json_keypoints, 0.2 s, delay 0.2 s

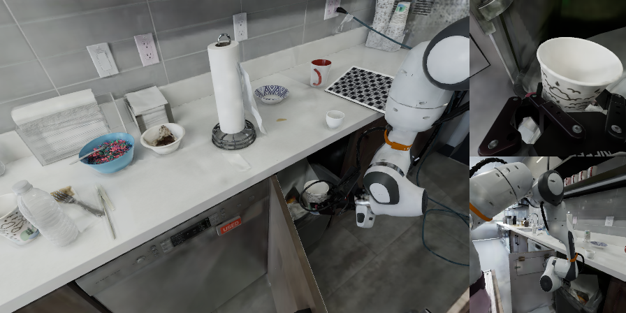R 549 -11 -227, 79 28 -55, 33 -94 -2, 77. Camera 157 520 514, 69 -35 -64, -51 -86 -8
{"arm": {"points": [454.4, -44.6, -161.1, 533.1, 35.2, -226.0, 564.9, -56.7, -227.5]}}

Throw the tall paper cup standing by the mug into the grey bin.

{"arm": {"points": [551.7, -18.5, -210.1, 623.1, 56.2, -288.5, 653.3, -37.6, -288.4]}}
